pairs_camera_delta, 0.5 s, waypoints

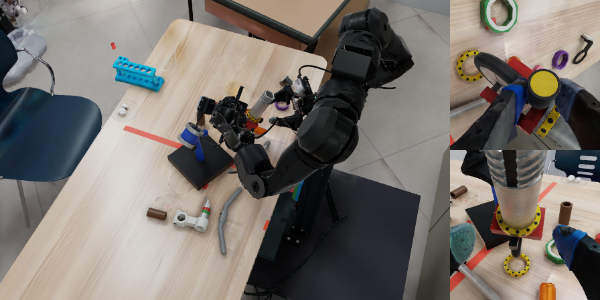R 125 -111 1394, -98 18 -5, -18 -79 59, 64. L 35 -103 1399, 19 -10 98, 36 -92 -16, 22. Camera 1240, 0 -56 -83

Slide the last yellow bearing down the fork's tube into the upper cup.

R: position x=-28 y=+28 z=+24 rotation rx=+5.3 ry=+24.2 rz=-15.8 grip=+1 | L: position x=-55 y=+65 z=-70 rotation rx=-1.9 ry=-2.9 rz=+1.9 grip=-22
